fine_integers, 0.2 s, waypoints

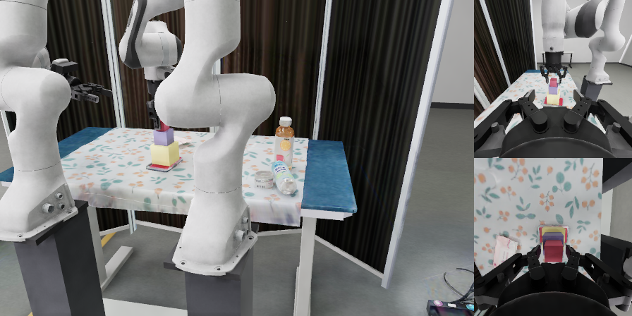R 397 78 159, 0 0 -100, -100 8 0, 56. L 384 287 245, 6 -97 -23, -100 -6 0, 85. Camera -744 -488 519, 90 23 -37, 25 -97 0
39727,7849,15909,21278,-23036,-10,5615,38367,28730,24550,14311,-13461,11278,8496

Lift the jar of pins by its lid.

39616,7483,17622,21286,-23017,-23,5643,38377,28731,24542,14321,-13466,11263,8500
